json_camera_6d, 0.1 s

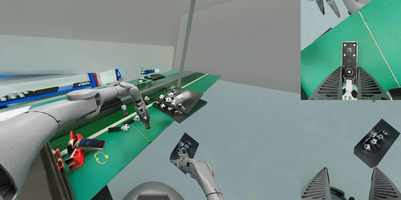R 247 549 756, -1 52 86, 100 1 1, 119. L -38 195 787, 23 78 57, -94 34 -9, 40. Base. Camera 621, 0 -87 -50
{"right": {"position": [0.247, 0.549, 0.756], "rotation": [0.003, -0.857, 0.515, 1.000, 0.009, 0.009], "gripper": 0.119}, "left": {"position": [-0.038, 0.195, 0.787], "rotation": [0.265, 0.517, -0.814, -0.936, 0.342, -0.087], "gripper": 0.040}, "base": [0.000, 0.000, 0.000]}

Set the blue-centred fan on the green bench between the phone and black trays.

{"right": {"position": [0.247, 0.549, 0.756], "rotation": [0.003, -0.857, 0.515, 1.000, 0.009, 0.009], "gripper": 0.119}, "left": {"position": [-0.035, 0.209, 0.789], "rotation": [0.261, 0.513, -0.818, -0.937, 0.339, -0.086], "gripper": 0.000}, "base": [0.000, 0.000, 0.000]}
